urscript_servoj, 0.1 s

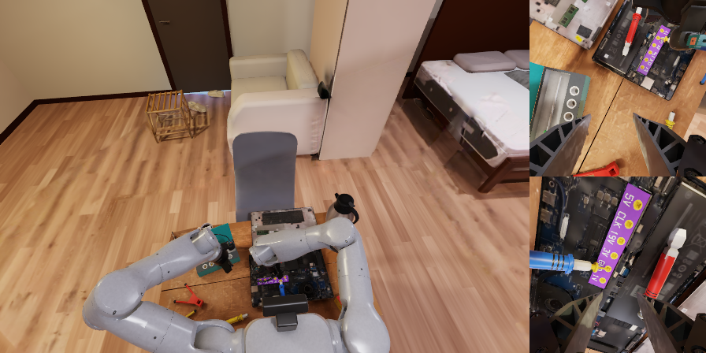R joints 5 -80 -30 -96 25 56 58, 339 -14 96, 6 -22 -97, 91 42 -3, 36. L joints -62 -42 77 -122 -89 36 -22, 340 198 220, 12 -22 -97, -87 -49 0, 44. Camera -90 41 1251, 66 -3 -75, -9 -100 -3
servoj([0.0840, -1.3951, -0.5171, -1.6709, 0.4330, 0.9857, 1.0116]) # right
rq_move(145) # right
servoj([-1.0820, -0.7343, 1.3403, -2.1309, -1.5484, 0.6365, -0.3830]) # left
rq_move(120) # left

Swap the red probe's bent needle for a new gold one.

servoj([0.0771, -1.4595, -0.5619, -1.5380, 0.5435, 0.9955, 0.9533]) # right
rq_move(143) # right
rq_move(118) # left
